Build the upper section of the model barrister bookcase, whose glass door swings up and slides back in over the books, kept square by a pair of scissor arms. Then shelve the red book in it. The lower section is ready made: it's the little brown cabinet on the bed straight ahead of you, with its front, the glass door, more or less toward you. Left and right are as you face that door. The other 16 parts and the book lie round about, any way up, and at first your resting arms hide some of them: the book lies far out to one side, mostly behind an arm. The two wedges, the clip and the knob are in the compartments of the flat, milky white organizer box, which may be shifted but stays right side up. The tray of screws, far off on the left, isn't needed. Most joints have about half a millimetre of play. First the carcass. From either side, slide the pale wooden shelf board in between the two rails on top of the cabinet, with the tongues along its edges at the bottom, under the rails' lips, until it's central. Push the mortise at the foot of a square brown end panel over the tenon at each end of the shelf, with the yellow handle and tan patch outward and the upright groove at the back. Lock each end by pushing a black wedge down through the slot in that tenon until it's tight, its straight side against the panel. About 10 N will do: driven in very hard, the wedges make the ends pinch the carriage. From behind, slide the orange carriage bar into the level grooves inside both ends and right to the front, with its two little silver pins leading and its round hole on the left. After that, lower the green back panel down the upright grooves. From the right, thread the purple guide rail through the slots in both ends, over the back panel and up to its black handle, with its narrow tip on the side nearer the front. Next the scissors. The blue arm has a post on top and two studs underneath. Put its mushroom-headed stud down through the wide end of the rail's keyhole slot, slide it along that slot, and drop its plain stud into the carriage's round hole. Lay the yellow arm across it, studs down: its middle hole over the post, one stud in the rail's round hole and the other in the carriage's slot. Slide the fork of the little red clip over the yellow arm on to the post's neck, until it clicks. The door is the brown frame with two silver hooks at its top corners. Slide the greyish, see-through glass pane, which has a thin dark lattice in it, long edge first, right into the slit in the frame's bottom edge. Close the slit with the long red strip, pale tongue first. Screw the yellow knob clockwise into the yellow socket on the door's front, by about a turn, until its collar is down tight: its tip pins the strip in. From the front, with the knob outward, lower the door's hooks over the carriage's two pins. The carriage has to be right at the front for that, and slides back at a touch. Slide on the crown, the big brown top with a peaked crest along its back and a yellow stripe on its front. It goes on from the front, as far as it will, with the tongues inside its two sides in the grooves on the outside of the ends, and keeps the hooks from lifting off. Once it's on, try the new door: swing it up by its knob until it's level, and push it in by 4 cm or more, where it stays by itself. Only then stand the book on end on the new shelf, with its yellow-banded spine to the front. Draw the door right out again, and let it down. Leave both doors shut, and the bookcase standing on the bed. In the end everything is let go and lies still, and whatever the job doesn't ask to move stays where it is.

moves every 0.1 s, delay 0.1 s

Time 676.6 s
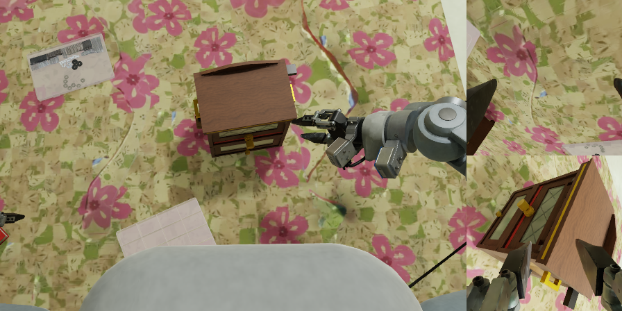C576 R537730321425562522450424541044e641641240 L366766285536592517412527539101e365624225

R508511473511495498500 L471518489500508510500
R507511474510495498500 L474516491500507509500
R507512473509495497500 L474517489499507509500
R508512474511495497500 L472520490499508510500
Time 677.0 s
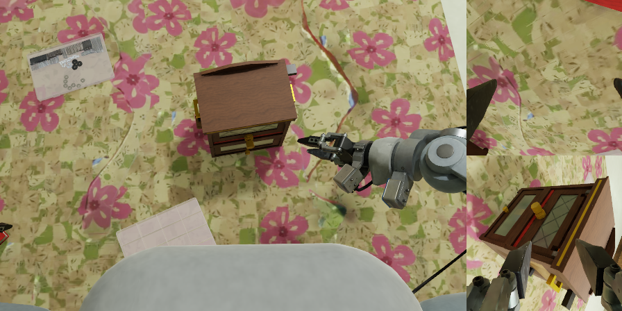C576 R541733312425560527445420523044e643635234 L356772281525596514414516548101e365626227

R507512474509496497500 L475518490499507509500
R507513474509496497500 L474519489499508509500
R507513474512495496500 L472522489498509510500e502516504
R507514475510496496500 L477520490498507509500e503516503
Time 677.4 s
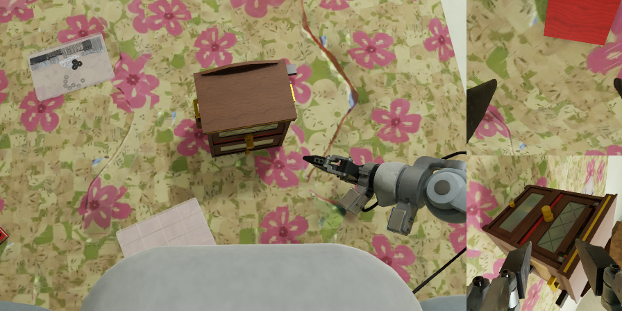C576 R545737305425558533440420505044e644631231 L346780278513599510419505559101e365630230

R506515474509496497500 L480523494498507509500
R507516475511495496500 L480528493497509510500
R508518476509496496500 L485526494497507508500
R509521476511496495500 L491512494498503504500
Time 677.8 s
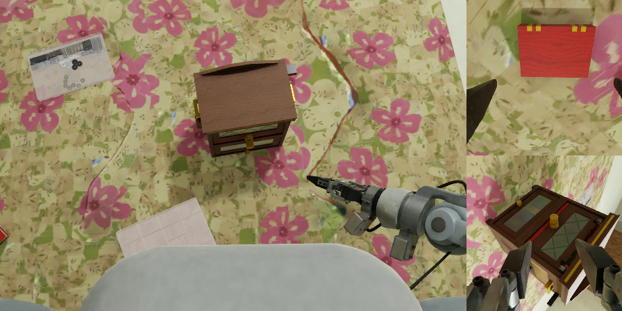C576 R547743296426555538436424487044e644630229 L339790276502600506427497568101e367637233

R509524474514495493500 L494502497
R506519478507497496500 L496500498
R504518483506498497500 L497500498
R504518487510497495500 L498500498
